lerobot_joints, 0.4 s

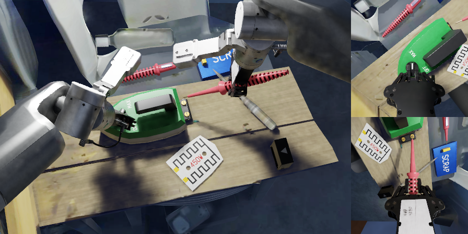R joints 106 28 -120 -79 52 50 53, 480 -135 186, 1 9 -100, 97 -23 -1, 21. L joints -89 37 107 -92 -112 50 23, 484 106 136, 27 -21 -94, -62 -79 0, 10. Camera 124 68 1119, 32 -7 -95, -22 -97 0
{"right_j1.pos": 105.8, "right_j2.pos": 27.9, "right_j3.pos": -120.4, "right_j4.pos": -79.2, "right_j5.pos": 51.9, "right_j6.pos": 49.6, "right_j7.pos": 52.7, "right_grip.pos": 30, "left_j1.pos": -89.5, "left_j2.pos": 36.8, "left_j3.pos": 106.6, "left_j4.pos": -91.7, "left_j5.pos": -111.9, "left_j6.pos": 50.4, "left_j7.pos": 22.5, "left_grip.pos": 14}

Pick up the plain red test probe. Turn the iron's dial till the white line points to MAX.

{"right_j1.pos": 105.2, "right_j2.pos": 27.3, "right_j3.pos": -122.4, "right_j4.pos": -78.8, "right_j5.pos": 54.2, "right_j6.pos": 48.1, "right_j7.pos": 49.9, "right_grip.pos": 0, "left_j1.pos": -90.6, "left_j2.pos": 36.7, "left_j3.pos": 108.2, "left_j4.pos": -91.9, "left_j5.pos": -112.7, "left_j6.pos": 49.3, "left_j7.pos": 22.1, "left_grip.pos": 0}
